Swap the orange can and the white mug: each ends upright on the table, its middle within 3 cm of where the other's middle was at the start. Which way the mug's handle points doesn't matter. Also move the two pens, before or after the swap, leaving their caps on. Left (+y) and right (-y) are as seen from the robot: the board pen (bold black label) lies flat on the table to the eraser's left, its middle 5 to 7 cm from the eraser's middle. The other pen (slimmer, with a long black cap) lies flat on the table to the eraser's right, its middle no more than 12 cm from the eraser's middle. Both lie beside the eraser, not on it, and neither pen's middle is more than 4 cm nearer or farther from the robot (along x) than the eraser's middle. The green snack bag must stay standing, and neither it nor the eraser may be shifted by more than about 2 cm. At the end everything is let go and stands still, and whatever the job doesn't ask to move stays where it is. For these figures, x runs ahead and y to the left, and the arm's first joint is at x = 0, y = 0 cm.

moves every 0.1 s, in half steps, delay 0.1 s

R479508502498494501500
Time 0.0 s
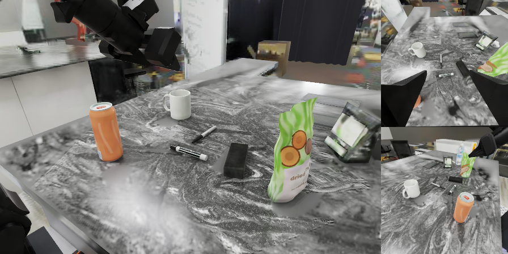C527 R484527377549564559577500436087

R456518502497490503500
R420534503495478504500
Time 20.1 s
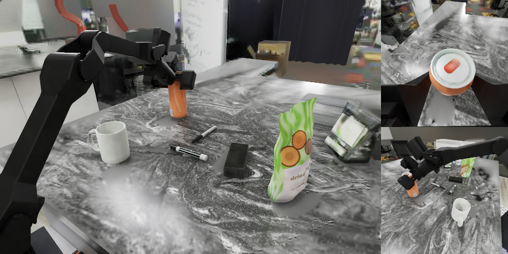C527 R485565462528562573593500464061

hold
hold
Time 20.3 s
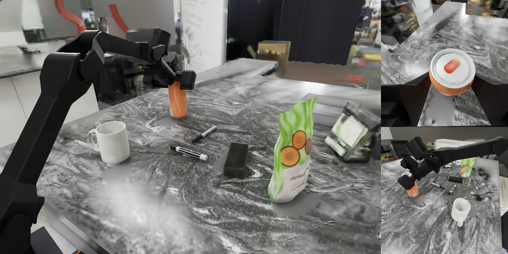C527 R485565462528562573593500464061

R499500498500500500526
R497498497500500500526
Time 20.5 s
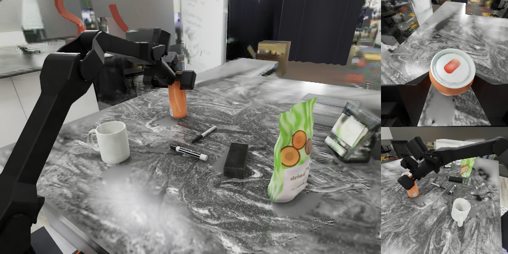C527 R485565462528562573593500464062

R492496479498500501524
R487494466
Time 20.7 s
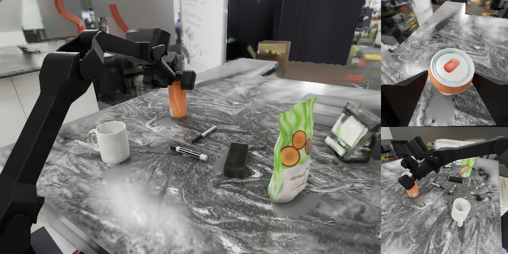C527 R485565461528562573593500464087

R485494456497496499500
R486494452494494496500
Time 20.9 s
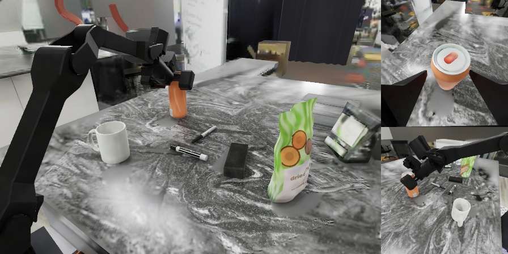C527 R483564457528562573593500464086

R499506432478484487460
R510514415464474479460
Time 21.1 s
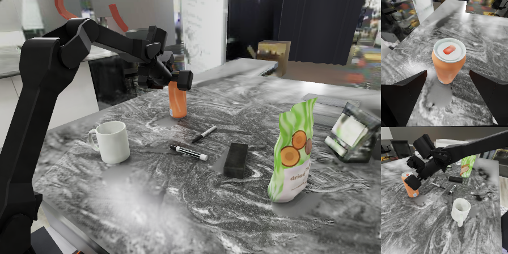C527 R482564451527565571595495469071

R519524405451460474470
R520526407447452473491
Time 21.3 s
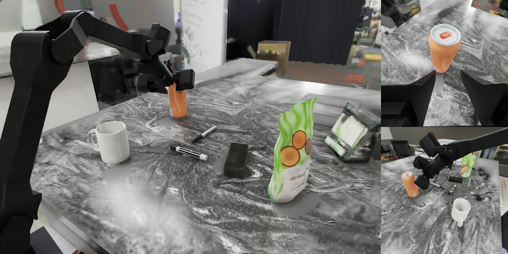C527 R485566441524574563597483483032

R521526410449446479508
R518526414451444484500
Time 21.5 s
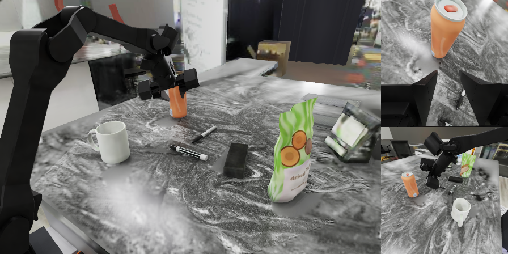C527 R486568431518583553597475506037

R521526415455440489500
R519528416457434493500
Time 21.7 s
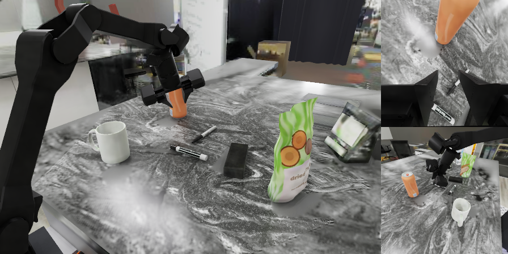C527 R489570423511590542592475530040

R522532406460428502500
R526534396462426508500
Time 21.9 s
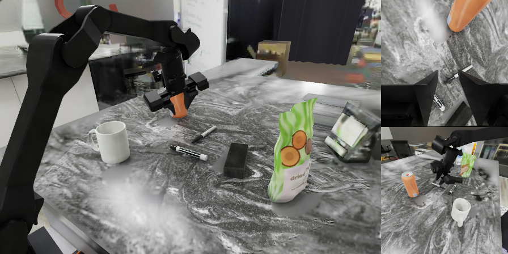C527 R491572414500595531582482555040

R529538392473436514500
R528540395481444518500
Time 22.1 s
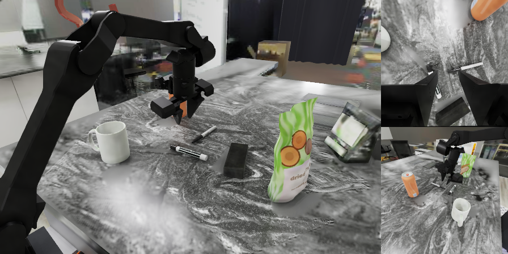C527 R494576402489597520567493574040

R520534424491466514500
R512528448495482510500
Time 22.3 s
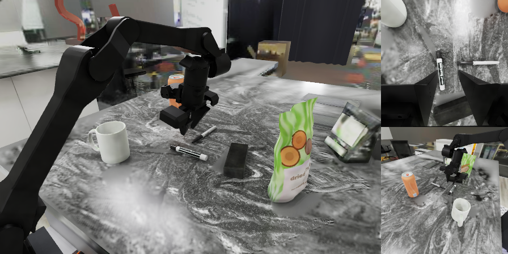C527 R496579393479597514556500583040

R505514479500492504500
R502504495
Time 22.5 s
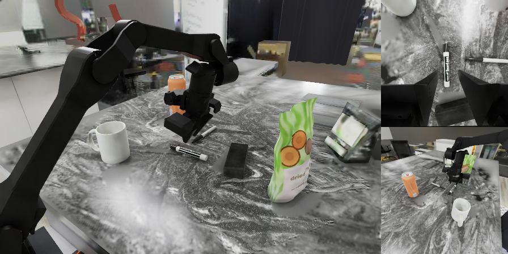C527 R497581391477596514554501584040

hold
hold
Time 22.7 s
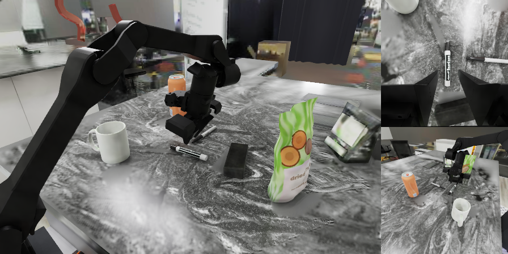C527 R496581391477596514553501585040

hold
hold
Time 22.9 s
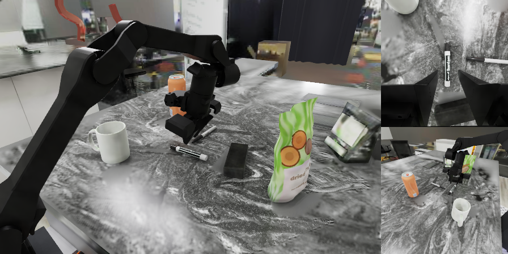C527 R496581391477596514553501585040

R499522503
R496542506
R495550504
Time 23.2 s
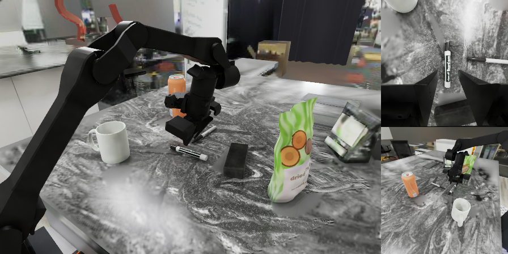C527 R496585391477596514553501585040

R496542506
R497532503
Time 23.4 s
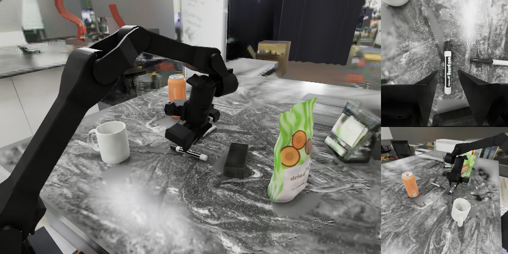C527 R496589392477596514553501585040

R497524503
R498510501500500500460
